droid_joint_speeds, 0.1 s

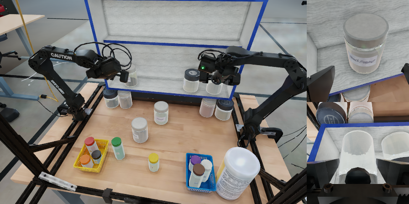R joints -13 72 69 -78 40 76, 156 -278 242, 66 -5 -75, 5 100 -1, 77. L joints 0 68 60 -59 -55 -62, 135 223 260, 82 -22 -53, -27 -96 0, 79. Camera -604 -89 740, 74 14 -66, 16 -99 -2

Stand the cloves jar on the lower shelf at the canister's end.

[-0.25, 0.24, 0.13, -0.02, 0.01, 0.17, 0.29, 0.00, 0.00, 0.00, 0.00, 0.00, 0.00, 0.00]
